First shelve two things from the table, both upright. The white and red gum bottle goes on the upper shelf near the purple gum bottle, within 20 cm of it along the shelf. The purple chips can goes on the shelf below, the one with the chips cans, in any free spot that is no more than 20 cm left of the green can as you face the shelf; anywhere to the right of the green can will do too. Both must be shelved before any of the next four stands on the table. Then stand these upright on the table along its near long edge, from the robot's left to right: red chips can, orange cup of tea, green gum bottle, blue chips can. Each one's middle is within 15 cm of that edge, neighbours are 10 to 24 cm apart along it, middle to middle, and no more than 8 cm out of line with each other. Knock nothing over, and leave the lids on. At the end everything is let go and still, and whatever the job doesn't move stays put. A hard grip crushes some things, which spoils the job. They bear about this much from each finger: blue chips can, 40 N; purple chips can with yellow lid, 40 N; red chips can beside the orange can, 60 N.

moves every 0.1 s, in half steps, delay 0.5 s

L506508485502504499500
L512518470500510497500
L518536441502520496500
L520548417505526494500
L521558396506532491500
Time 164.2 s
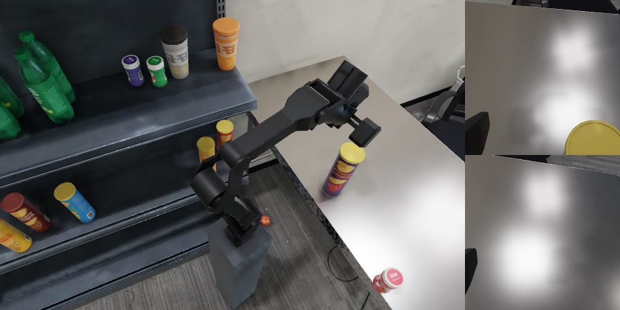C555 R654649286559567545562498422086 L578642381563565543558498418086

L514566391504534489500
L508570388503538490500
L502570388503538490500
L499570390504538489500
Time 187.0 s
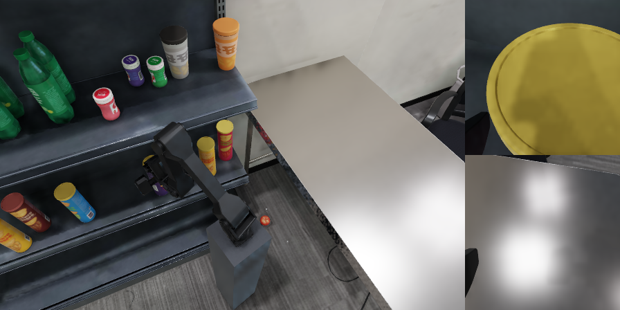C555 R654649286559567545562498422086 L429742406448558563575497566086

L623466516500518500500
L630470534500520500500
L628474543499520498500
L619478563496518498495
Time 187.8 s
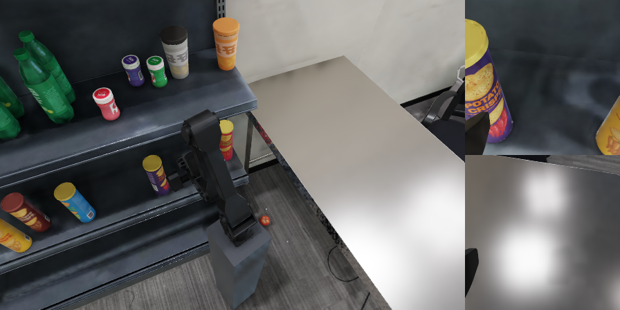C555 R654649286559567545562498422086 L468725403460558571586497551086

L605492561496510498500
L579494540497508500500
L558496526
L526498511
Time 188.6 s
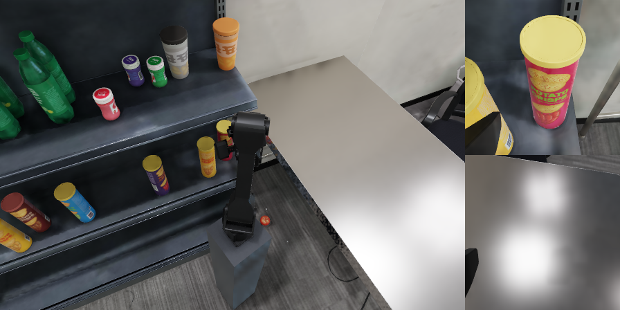C555 R654649286559567545562498422086 L506722427473563573593498536073

hold
L496510511
L490520520503500500500
L479532539507496502500
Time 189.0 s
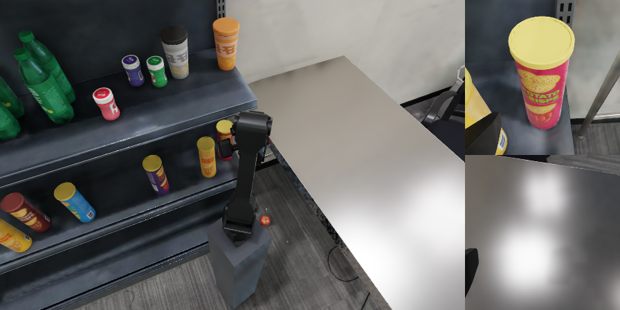C555 R654649286559567545562498422086 L508722428473563573593498536073

L474542548507492502500
L477536545503492500500
L481526535500494500500
L489512519
L496504505
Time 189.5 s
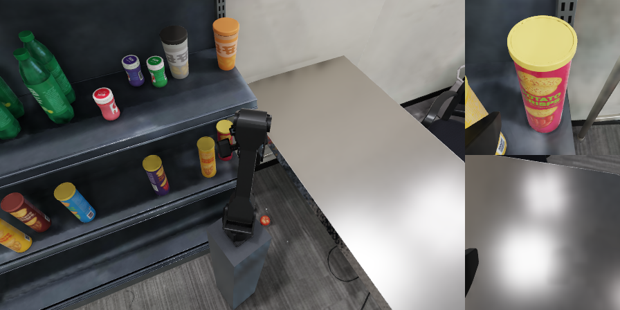C555 R654649286559567545562498422086 L507726431472562573593498537073

hold
hold
hold
hold
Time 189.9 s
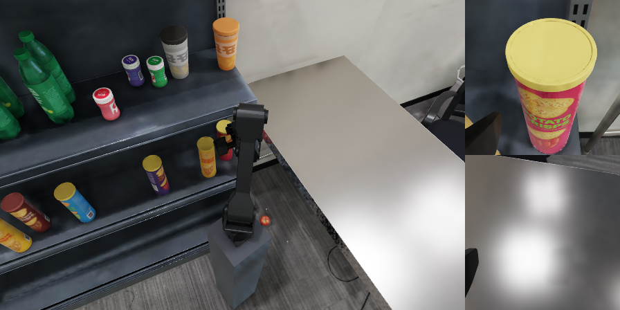C555 R654649286559567545562498422086 L502732438468561573591499541073

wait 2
L494508515500498500500
L486514528503496500500
L482522536502494499500
L480526536500494500500
L483522533500494500500
L485522527
L494512515500498500494
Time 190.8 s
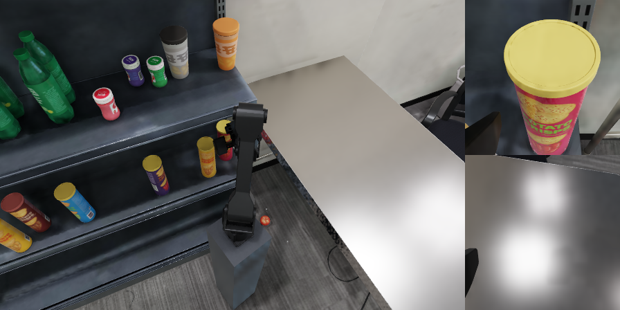C555 R654649286559567545562498422086 L502733441468560573591498542073

L498504504500498500494
L499500498500500500489
L499500498498500501489
L499502498498500501489
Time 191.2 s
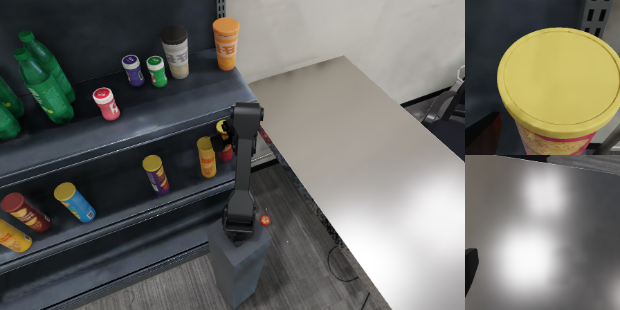C555 R654649286559567545562498422086 L498738448465560572589498545073

L500500500500500500489
L499500498500500500489
L500500500500500500494
L500500500500500500494
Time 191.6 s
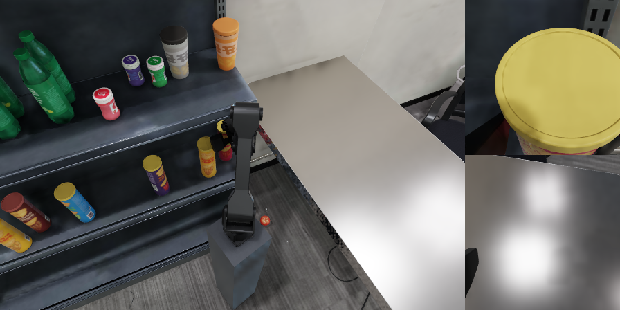C555 R654649286559567545562498422086 L498739448465560572589498546062

L500500500500500500494
L500500500500500500505
hold
hold
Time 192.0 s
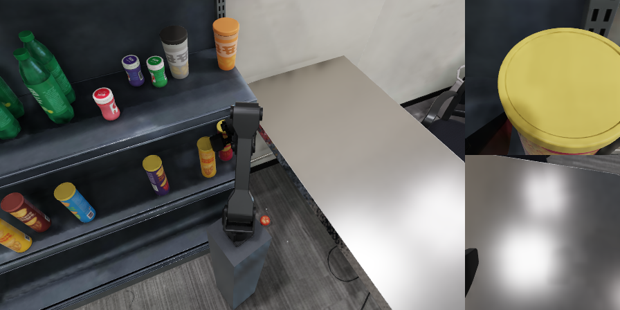C555 R654649286559567545562498422086 L498738448465560571589498546059

hold
hold
hold
L504482499
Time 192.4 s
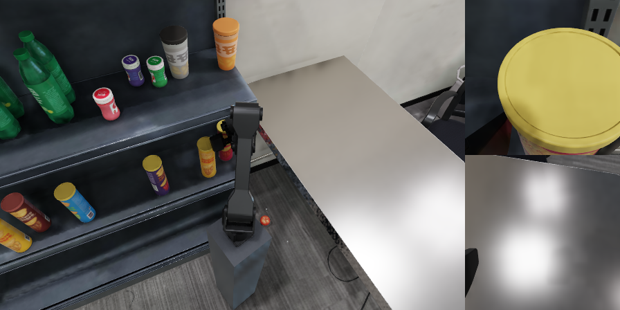C555 R654649286559567545562498422086 L498738448465560571589498546060

L507464500
L517464479500506500500
L522472460500510500500
L536478422500518500500
L544480396500522500500
L554460386500528500500
L556442389500530500500
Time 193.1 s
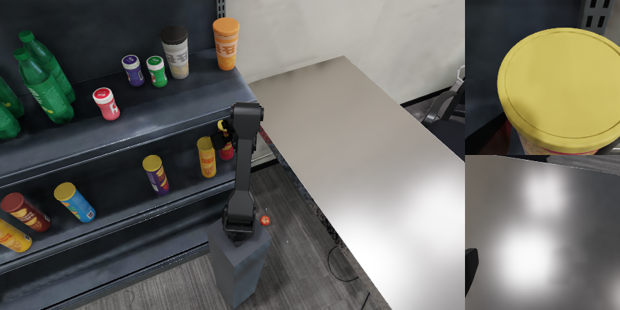C555 R654649286559567545562498422086 L499734447465561572590498545060

L555414405500532500500
L554398419500534500500
L549386429501534502500
L547384433501532502500
